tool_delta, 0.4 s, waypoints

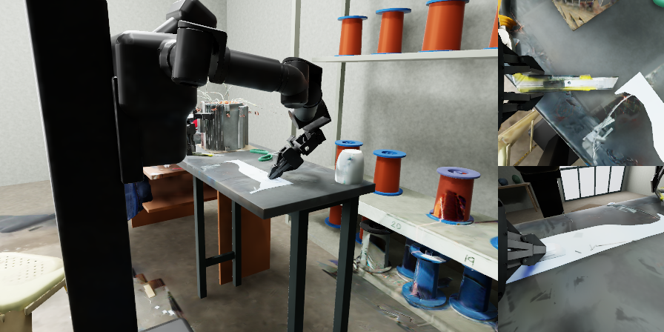R 84 371 1240, -71 69 -10, 69 72 9, 0. L -259 352 1546, 14 99 -5, -18 -2 -98, 30. Camera 388, 0 26 97, 100 0 0

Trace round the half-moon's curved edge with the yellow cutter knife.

L528528474497495497494
